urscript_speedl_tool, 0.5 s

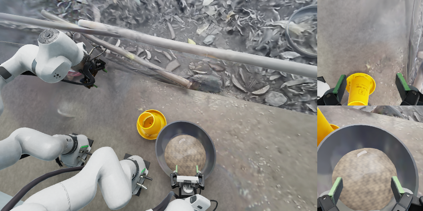R 6 833 -84, 1 66 75, 100 -2 1, 91. L -425 722 356, 0 100 0, 49 0 87, 91. Camera 1031, -15 95 26, 99 16 0

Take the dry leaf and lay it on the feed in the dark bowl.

speedl(in_tool([0.000, 0.000, 0.001, 0.00, 0.00, 0.00]), a=5) # right
rq_move(0) # right
speedl(in_tool([0.000, 0.000, 0.000, 0.00, 0.00, 0.00]), a=5) # left
rq_move(0) # left
